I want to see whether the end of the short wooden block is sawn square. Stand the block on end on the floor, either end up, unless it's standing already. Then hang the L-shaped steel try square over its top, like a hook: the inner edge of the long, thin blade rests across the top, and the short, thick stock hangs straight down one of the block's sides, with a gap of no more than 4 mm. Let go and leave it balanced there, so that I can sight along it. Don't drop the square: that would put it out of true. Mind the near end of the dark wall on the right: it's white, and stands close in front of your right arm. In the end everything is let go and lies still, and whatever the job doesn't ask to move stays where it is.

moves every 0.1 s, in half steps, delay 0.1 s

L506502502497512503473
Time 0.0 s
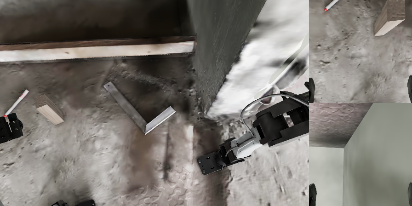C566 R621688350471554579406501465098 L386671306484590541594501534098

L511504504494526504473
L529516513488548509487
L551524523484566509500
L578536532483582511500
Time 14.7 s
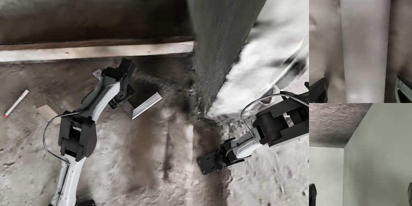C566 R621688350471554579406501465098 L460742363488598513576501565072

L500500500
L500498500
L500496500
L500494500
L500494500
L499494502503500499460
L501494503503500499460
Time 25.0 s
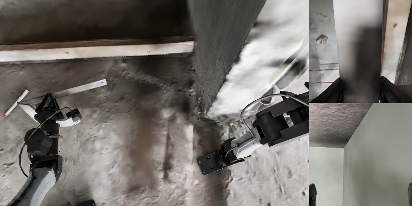C566 R621688350471554579406501465098 L408689343487502599498600497040

L506510513
L504512512
L504510508
L501508503
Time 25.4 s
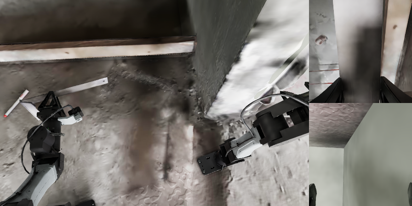C566 R621688350471554579406501465098 L409691345487502599498600497040

L502504501
hold
L502504501
L502504501
hold
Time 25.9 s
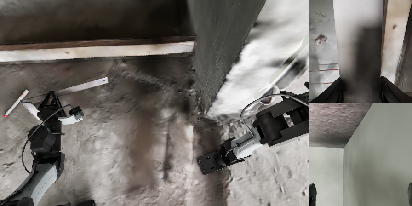C566 R621688350471554579406501465098 L409691345486502599498600497040

hold
hold
hold
L500506500
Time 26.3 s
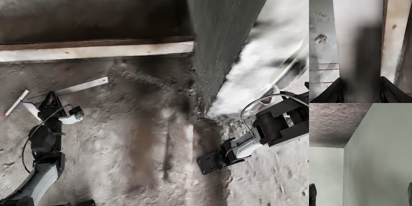C566 R621688350471554579406501465098 L409691345486502599498600497040

L502510501
L503514499
L501518498
L499520496
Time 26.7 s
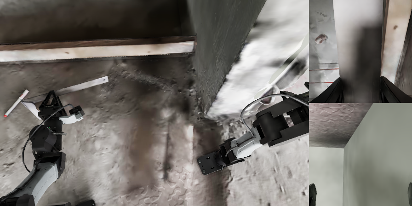C566 R621688350471554579406501465098 L409691346486501599499600499040

L499524496
L500528494
L500530494
L501534492494498500490
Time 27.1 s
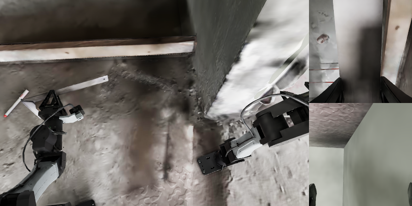C566 R621688350471554579406501465098 L409691346486499599498600500040

L502536490494498500490
L502536488492500499490
L500536487490500498490
L502534488490500498490
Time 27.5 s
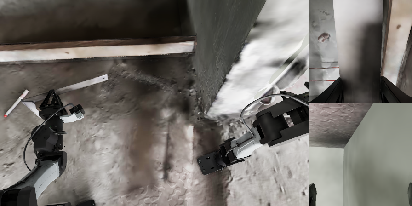C566 R621688350471554579406501465098 L409691347485498599498600502040

L500534487492500499490
L502534488492500499490
L502528490492502499490
L501526492492500499490
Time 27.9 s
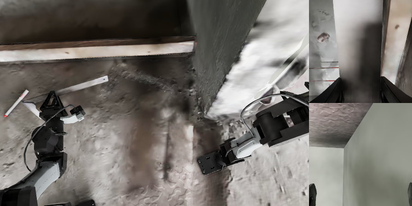C566 R621688350471554579406501465098 L409692346485498599498600501040

L500524494492500499490
L500500500500500500490
L500500500
hold
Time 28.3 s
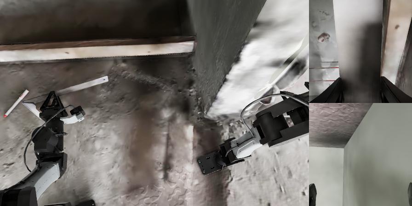C566 R621688350471554579406501465098 L409692346485498599498600501040

hold
L500500500500500500532
L500500500500500500532
L500500500500500500527
L499494504
L499494504
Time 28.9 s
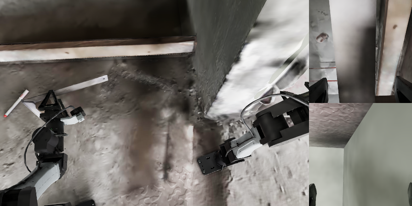C566 R621688350471554579406501465098 L409693345485499599499600501071

L499494504
L499494504
L499494504
L499492502
L504492489
L507492475
L505490446
L504492425
L501494439
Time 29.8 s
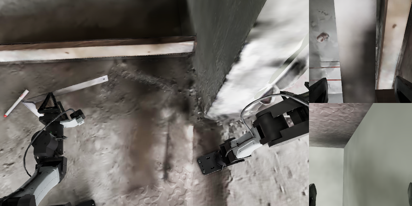C566 R621688350471554579406501465098 L410692341485499599499600500071

L493494449
L489502454
L485502452
L492498459
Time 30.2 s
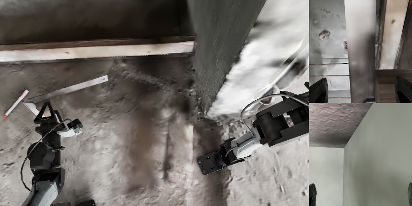C566 R621688350471554579406501465098 L408691332484499599498600501071

L493502468
L495506473
L496506477
L497506480
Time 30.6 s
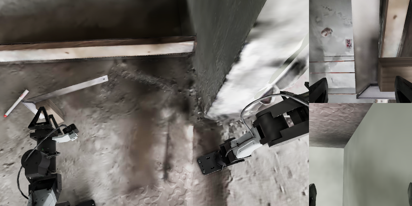C566 R621688350471554579406501465098 L406690328483498599498600502071

L497508480
L495508479
L498508482
L502510488
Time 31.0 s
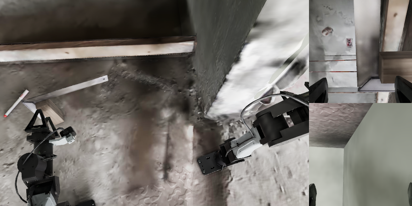C566 R621688350471554579406501465098 L404689325484497599498600502071

L505514491
L503514492
L503512492
L503512492
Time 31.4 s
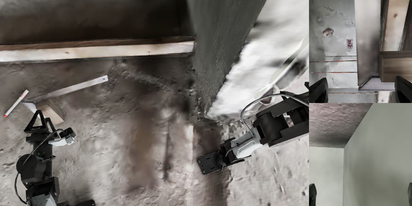C566 R621688350471554579406501465098 L404689325485497599498600502071

L502510494
L501506498
hold
hold
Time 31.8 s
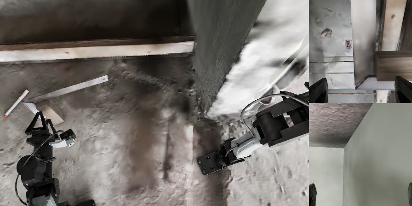C566 R621688350471554579406501465098 L405690324486498599499600502071

hold
hold
hold
hold
